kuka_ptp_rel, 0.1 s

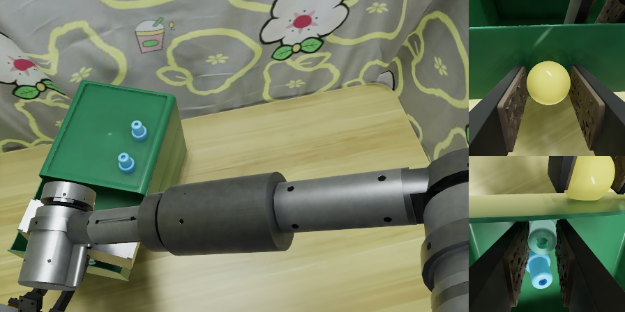R joints 36 128 -34 -36 -24 -50 99, 362 254 203, 11 20 -97, 40 89 23, 18. L joints 130 97 -62 -128 8 16 -7, 333 302 196, 81 -40 -42, -44 -90 0, 31. Camera 132 64 897, 45 -10 -89, -22 -98 0

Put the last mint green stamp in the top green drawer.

R: PTP_REL {A1 -0.06, A2 0.04, A3 -0.07, A4 0.05, A5 -0.02, A6 -0.01, A7 -0.04}
R: GRIP(3.8)
L: GRIP(20.2)
